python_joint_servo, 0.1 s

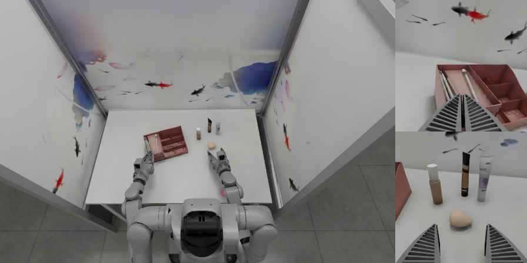R joints -97 0 -17 -144 -9 -58 0, 500 -85 63, 84 18 -51, 20 -98 0, 79. L joints 112 3 -26 -149 -25 43 -12, 462 318 119, 93 -8 -37, -3 -99 14, 2. Camera -183 -6 1360, 54 2 -84, 0 -100 -3
right.servo_j([-1.685, -0.003, -0.305, -2.507, -0.152, -1.014, 0.007])
right.gripper.move(0.079)
left.servo_j([1.947, 0.061, -0.459, -2.595, -0.431, 0.752, -0.210])
left.gripper.move(0.002)

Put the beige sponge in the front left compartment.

right.servo_j([-1.591, -0.024, -0.271, -2.453, -0.125, -1.038, 0.070])
